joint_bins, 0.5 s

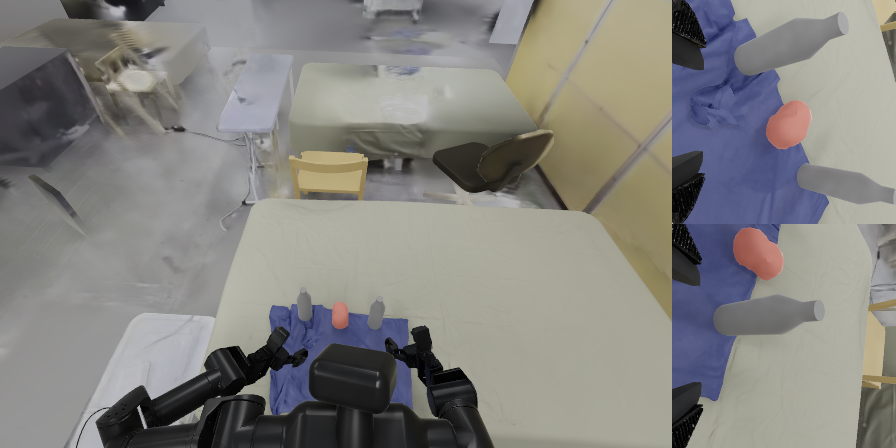R joints 21 -16 -1 -139 -13 54 8, 421 -200 176, 79 25 -56, 30 -95 -1, 82. L joints 2 71 -33 -130 54 24 13, 387 177 154, 63 -44 -64, -61 -79 -6, 72. Camera -118 47 1339, 68 0 -73, 2 -100 2

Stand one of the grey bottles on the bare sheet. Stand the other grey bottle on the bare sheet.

108 125 148 137 117 133 105 255 114 91 138 137 148 141 176 252
